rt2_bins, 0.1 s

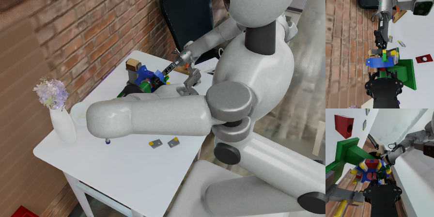R 381 -130 167, 13 99 8, -57 1 82, 20. L 373 -53 173, 76 -49 -42, -49 -1 -87, 20. Camera -76 710 983, 32 -60 -73, -88 -47 0

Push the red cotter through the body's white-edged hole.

0 128 128 128 127 142 128 255 128 128 128 128 128 128 201
